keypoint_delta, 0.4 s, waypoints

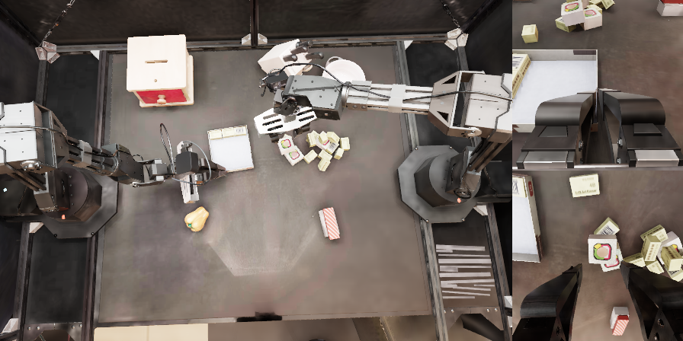R 74 833 274, 1 100 -9, 95 2 31, 40. L -88 890 196, 89 43 14, 15 -1 -99, 1. Camera 917, 0 98 22, 100 0 0

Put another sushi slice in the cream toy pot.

R500504500506500501497499498 L499501500500499505501499496
